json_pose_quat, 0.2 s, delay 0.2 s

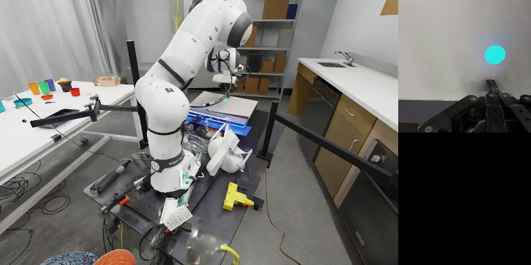R 719 77 167, 24 1 -97, -9 100 -1, 0. Camera -395 -387 588, 73 45 -51, 53 -85 0
{"arm": {"position": [0.719, 0.077, 0.167], "rotation": [0.119, -0.044, 0.992, 0.000], "gripper": 0.000}}

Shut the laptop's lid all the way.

{"arm": {"position": [0.728, 0.077, 0.168], "rotation": [0.127, -0.044, 0.991, 0.007]}}
